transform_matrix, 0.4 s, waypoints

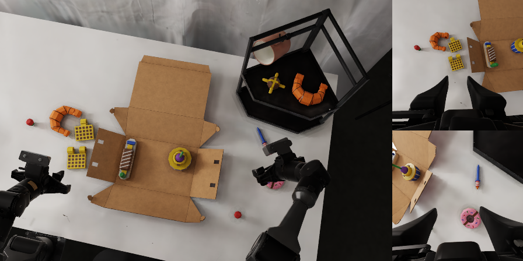R 385 -336 95, 17 42 -89, 59 -76 -25, 94. L 223 281 162, 50 -3 -86, -7 -100 0, 43. Camera 122 -165 1272, 27 6 -96, 21 -98 0
right matrix: 0.787 0.595 0.166 0.385 0.489 -0.765 0.419 -0.336 0.377 -0.248 -0.893 0.095; gripper: 0.094
left matrix: 0.862 -0.066 0.503 0.223 -0.056 -0.998 -0.034 0.281 0.505 0.001 -0.863 0.162; gripper: 0.043

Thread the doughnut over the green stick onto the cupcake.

right matrix: 0.423 0.895 0.144 0.361 0.837 -0.447 0.316 -0.392 0.347 -0.013 -0.938 0.083; gripper: 0.095
left matrix: 0.862 -0.066 0.503 0.223 -0.058 -0.998 -0.033 0.282 0.504 -0.001 -0.864 0.162
